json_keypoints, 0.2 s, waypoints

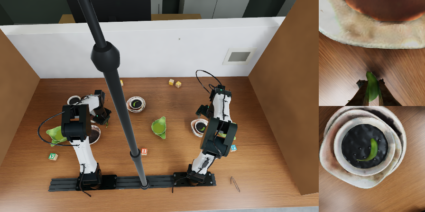R 281 -352 144, 0 0 -100, -63 -77 0, 100. L 360 256 20, 1 0 -100, 87 -49 1, 10. Camera -175 -49 995, 55 -4 -83, -4 -100 2
{"right": {"points": [281.0, -352.6, 263.8, 319.3, -305.8, 144.0, 243.4, -398.6, 143.5]}, "left": {"points": [358.9, 256.8, 139.6, 372.6, 249.1, 19.7, 346.4, 263.9, 19.5]}}

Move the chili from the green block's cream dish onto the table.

{"right": {"points": [281.4, -352.7, 264.5, 320.5, -305.7, 145.0, 244.0, -398.7, 144.1]}, "left": {"points": [358.9, 256.9, 138.8, 379.3, 245.8, 18.7, 337.7, 269.2, 19.0]}}
